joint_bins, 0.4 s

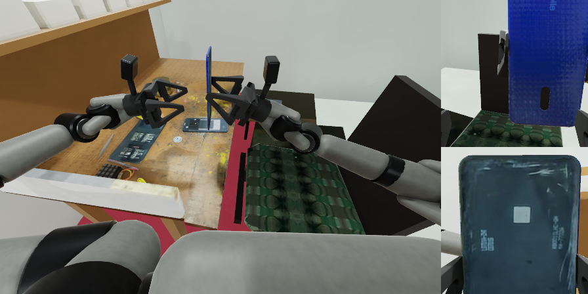R joints -29 48 -49 -127 59 -18 -34, 416 84 232, 3 91 40, 100 -3 -2, 77. L joints 42 101 54 -122 103 -11 -70, 443 167 190, 8 -99 12, -100 -8 3, 90. Torso joints 480. Base. Camera 65 59 409, 70 2 -72, 3 -100 0

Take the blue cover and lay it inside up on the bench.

98 141 117 117 122 173 152 178 125 128 131 136 121 140 155 254 128 128 128 128
